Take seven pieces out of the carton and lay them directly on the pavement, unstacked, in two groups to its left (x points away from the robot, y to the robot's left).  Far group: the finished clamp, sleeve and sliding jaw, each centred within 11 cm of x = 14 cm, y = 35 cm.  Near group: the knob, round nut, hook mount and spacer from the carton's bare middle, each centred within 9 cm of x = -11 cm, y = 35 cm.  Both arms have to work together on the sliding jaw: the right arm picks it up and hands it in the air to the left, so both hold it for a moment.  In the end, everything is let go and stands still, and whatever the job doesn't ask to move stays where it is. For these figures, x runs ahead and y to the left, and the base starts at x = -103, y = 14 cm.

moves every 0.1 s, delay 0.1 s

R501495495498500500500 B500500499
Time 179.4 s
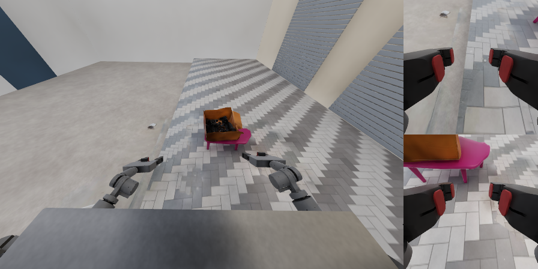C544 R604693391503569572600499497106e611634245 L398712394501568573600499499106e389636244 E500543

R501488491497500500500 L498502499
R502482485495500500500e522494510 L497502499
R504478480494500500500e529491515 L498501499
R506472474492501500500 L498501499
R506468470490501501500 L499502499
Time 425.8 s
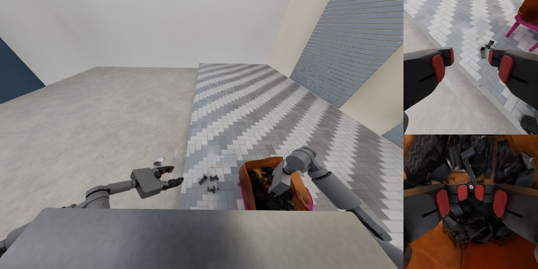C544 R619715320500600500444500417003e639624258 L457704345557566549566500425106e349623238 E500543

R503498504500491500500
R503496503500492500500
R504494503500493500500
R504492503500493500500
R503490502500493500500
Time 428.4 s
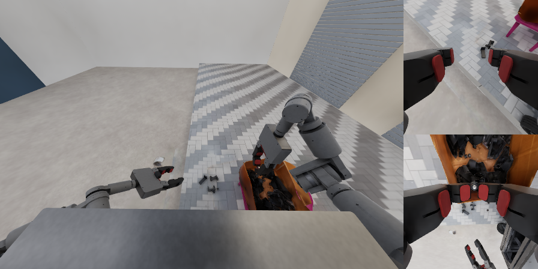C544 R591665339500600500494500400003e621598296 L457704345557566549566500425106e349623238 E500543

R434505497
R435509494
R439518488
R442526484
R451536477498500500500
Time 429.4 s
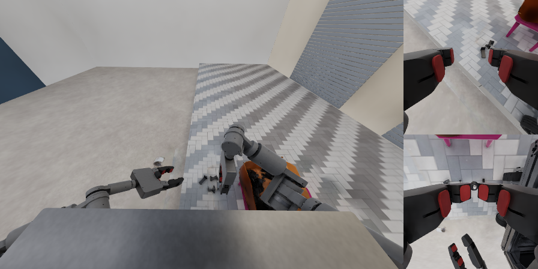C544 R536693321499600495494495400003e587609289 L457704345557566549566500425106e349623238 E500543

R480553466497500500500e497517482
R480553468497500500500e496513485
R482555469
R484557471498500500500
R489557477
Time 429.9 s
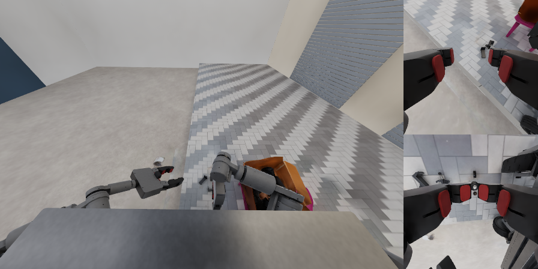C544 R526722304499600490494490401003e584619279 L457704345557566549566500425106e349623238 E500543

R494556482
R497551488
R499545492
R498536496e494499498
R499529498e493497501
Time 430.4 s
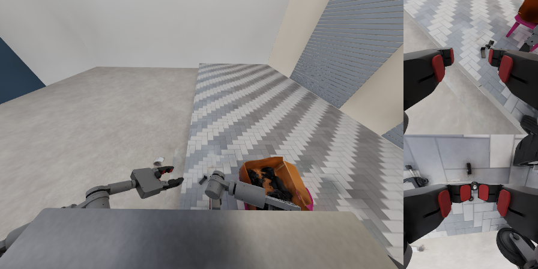C544 R524748297499599489493489401003e580623271 L457704345557566549566500425106e349623238 E500543

R500520500
R499514500
R499507499
R499501500
hold
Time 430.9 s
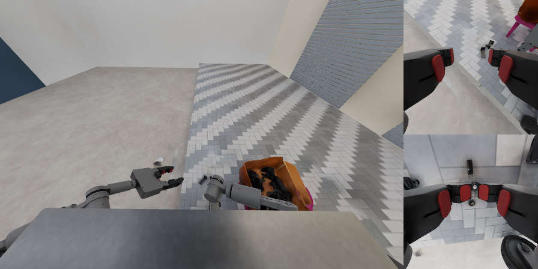C544 R524756297499599490493490401003e577622271 L457704345557566549566500425106e349623238 E500543

hold
hold
R500500500500499500490
hold
R500499500500500500532
R500498500500500500532
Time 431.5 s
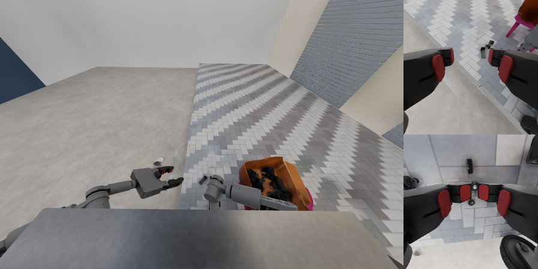C544 R523756297499599490494490401007e577622271 L457704345557566549566500425106e349623238 E500543

R500497499500500500523e506498507
R500495500e508497509
R502490501
R500485501500500500516
R501477501
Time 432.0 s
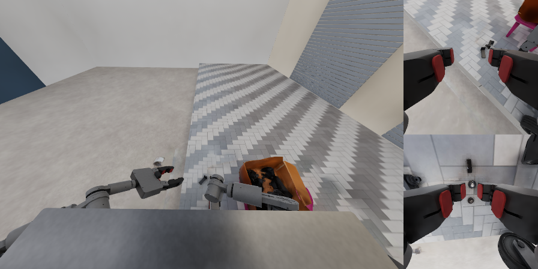C544 R523752297499599490495490401040e579621274 L457704345557566549566500425106e349623238 E500543

R501471502
R502462506500501500525
R502456510e511488519
R505450515500500500506e511483523
R508445519500500500510
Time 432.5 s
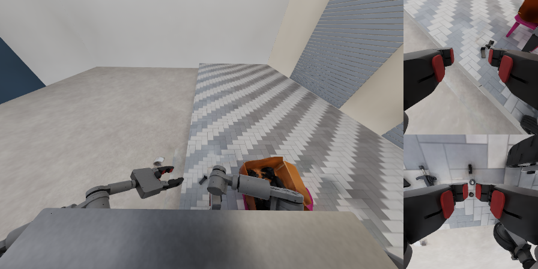C544 R523733300499599490495490401035e585618280 L457704345557566549566500425106e349623238 E500543

R512444525502500499510
R515445529503500499525
R519446530503500500515
R520447532503500500529
R521448532503500500517
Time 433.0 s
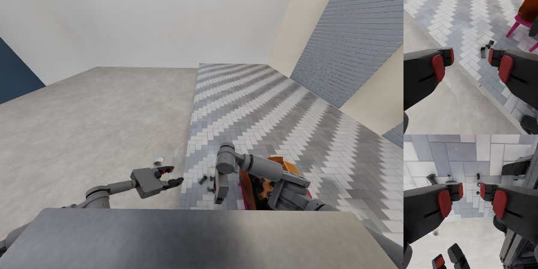C544 R531705313499600493495493400059e591608291 L457704345557566549566500425106e349623238 E500543

R520448532503500500523
R523449532503501500516
R524449532503500500524e504479512
R531452529502500500518e507484509
R537456526502500500516
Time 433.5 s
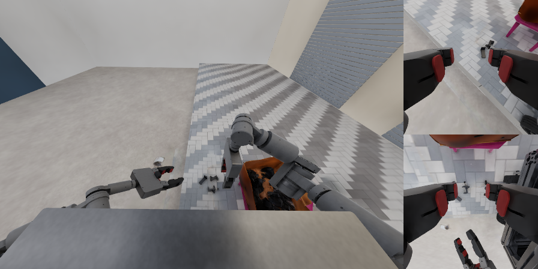C544 R541681328499600497494497400092e596597299 L457704345557566549566500425106e349623238 E500543

R547464523502500499507
R553471519
R559481512e531503498
R562488508e533510494
R565496502
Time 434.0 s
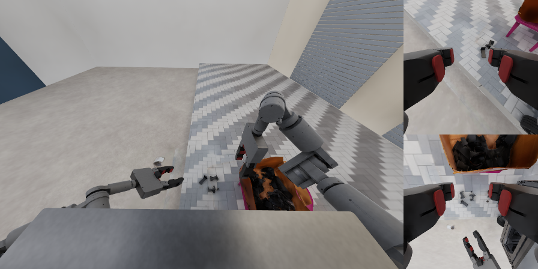C544 R569663338500600500495500400106e611591301 L457704345557566549566500425106e349623238 E500543

R565498501
R564506498
R563513496
R553526491
R543535489
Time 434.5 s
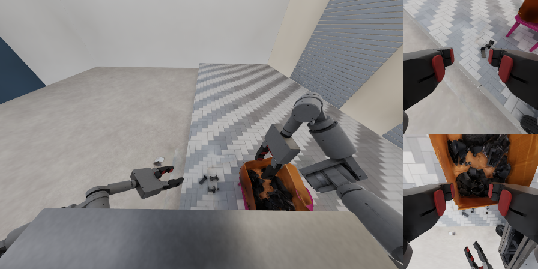C544 R602666337500600500494500400106e631596293 L457704345557566549566500425106e349623238 E500543

R530539488
R518538487
R513532489
R508527491
R505519495e501514487
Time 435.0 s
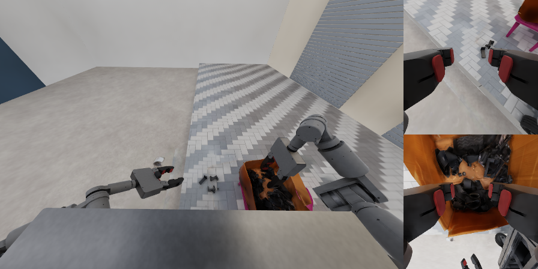C544 R613684331500600500494499400106e642606280 L457704345557566549566500425106e349623238 E500543

R503513496e499511490
R501506498
hold
hold
hold
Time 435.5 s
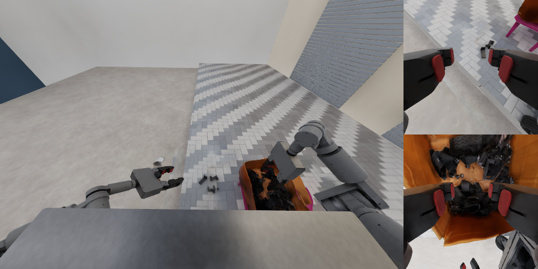C544 R614689330500600499494499400106e642609278 L457704345557566549566500425106e349623238 E500543

R503500493495502500500
R507501486490504499500
R509501482486506498500
R509501479484506498500
R509504479485505499500
R508509480486505499500
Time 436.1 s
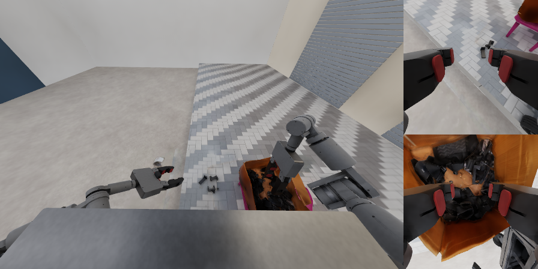C544 R619689322501598479485479403106e638605284 L457704345557566549566500425106e349623238 E500543

R505517487492503499500
R502522494
R501525498
R501525499
R500520500
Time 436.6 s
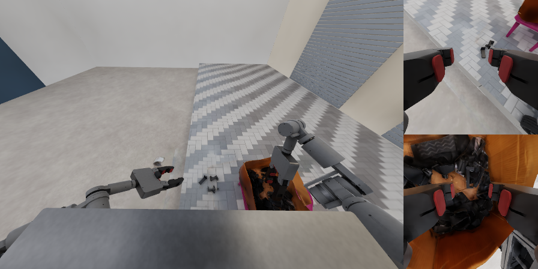C544 R620699317501595469482470406106e635605286 L457704345557566549566500425106e349623238 E500543

R500515500e493508498
R498508500e493507499
R495504500
R494502500
R494501500
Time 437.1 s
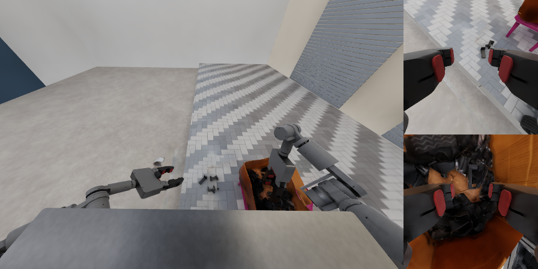C544 R620704317501595469483470406106e632608285 L457704345557566549566500425106e349623238 E500543

R494500500
R494500500
R494500500
R494500500
R495500500
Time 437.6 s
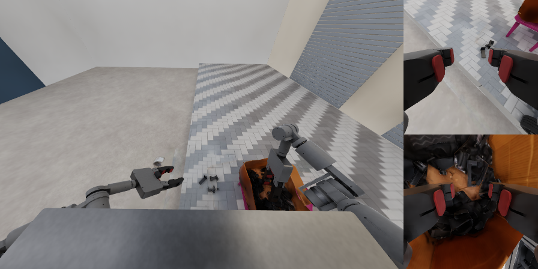C544 R618705317502595469481470407106e631608286 L457704345557566549566500425106e349623238 E500543

R495500499
R495500500
R494500500
R494500500
R494500500
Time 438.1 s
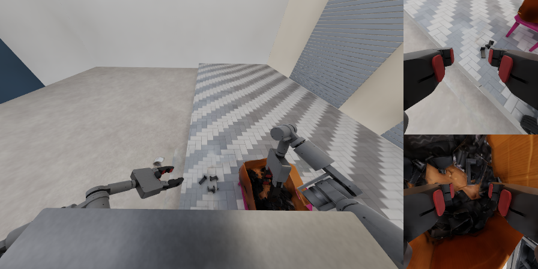C544 R616704317502595469479470407106e630608286 L457704345557566549566500425106e349623238 E500543

R495501500
R495501500
R496500500
R497500500
R497500500
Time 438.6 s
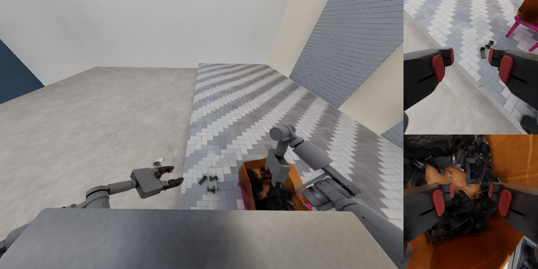C544 R616704317503595469479470407106e629609286 L457704345557566549566500425106e349623238 E500543

R497500500
R497500500
R497500499
R497501499
R497501500
R498500500
R498500500
R498500500
R498500500
R497500500
R499500500
R500501500
R501501500
R503500500
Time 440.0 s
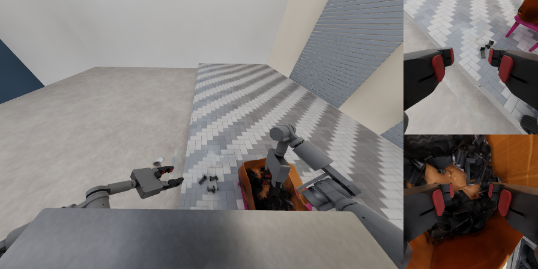C544 R615704317502595469480470407106e629609286 L457704345557566549566500425106e349623238 E500543

R504500499
R505500499
R506499500
R506499500
R506498499
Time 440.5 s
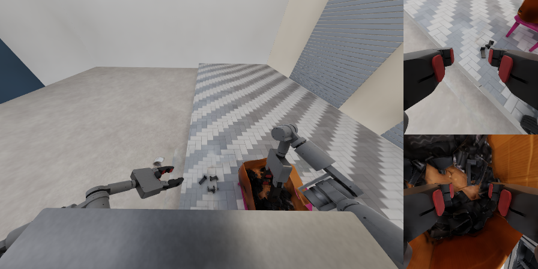C544 R616705317501595469482470406106e631608286 L457704345557566549566500425106e349623238 E500543

R506498499
R505498500
R504498500
R502499500
hold
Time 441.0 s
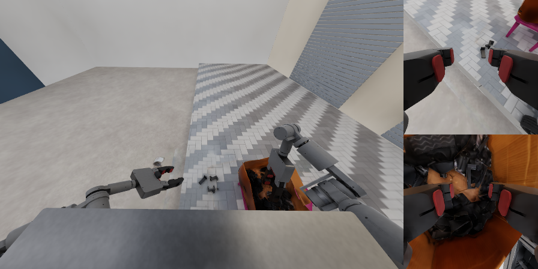C544 R619704317501595469482470406106e632608285 L457704345557566549566500425106e349623238 E500543

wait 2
R502499500499498500500
R504498500498496501500
R507496500498492501500
R509495500498488502500
R511495500497484502500
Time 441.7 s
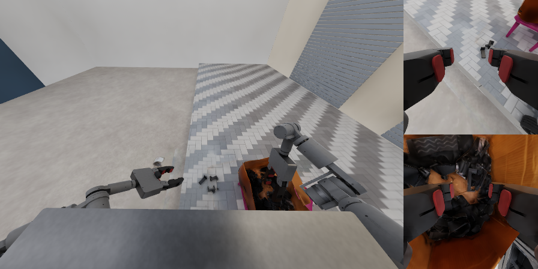C544 R622703316503594467491467406106e632606287 L457704345557566549566500425106e349623238 E500543

R513496501497482502500
R514499502498481502500
R514502502499482502500
R512504502499484502500
R511504502500486502500
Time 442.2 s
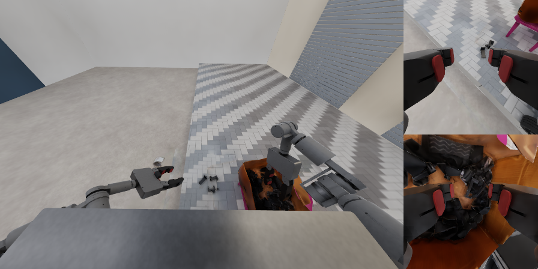C544 R628702317510593465523464410106e631604289 L457704345557566549566500425106e349623238 E500543

R507504501500490501500e498506497
R505503500500494500500e496506498
R502501500500497500500
hold
hold
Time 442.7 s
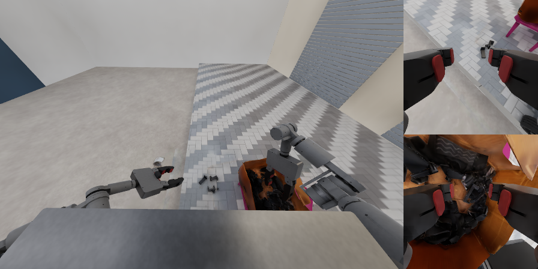C544 R631703317513593467535464413106e631605288 L457704345557566549566500425106e349623238 E500543

hold
R502501501
R504502502500499500500
R506503502500498500500
R507503503500498500500
R506504502500498500500
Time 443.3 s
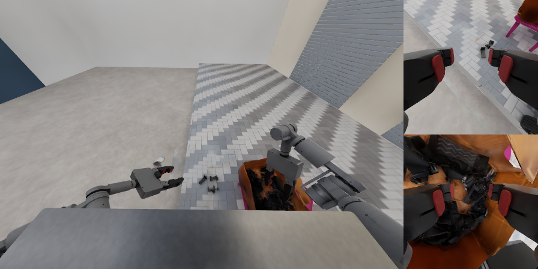C544 R632704318513593467537464414106e631605288 L457704345557566549566500425106e349623238 E500543

R504504502
R502504501
R501503501
R501502500
R501502500
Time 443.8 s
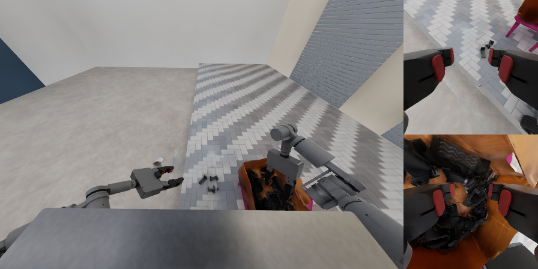C544 R634706318514593467539464415106e631605288 L457704345557566549566500425106e349623238 E500543

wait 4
R501499500
R502498500
R503499500
R503500500
R502501500
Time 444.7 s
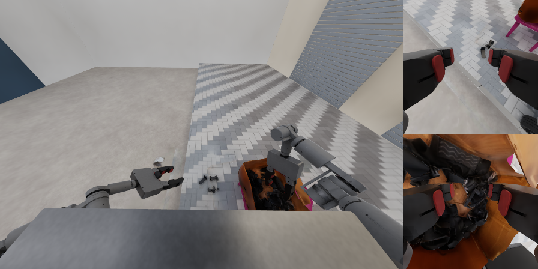C544 R634706319514594467540465415106e632605288 L457704345557566549566500425106e349623238 E500543

hold
R501502500
hold
hold
hold
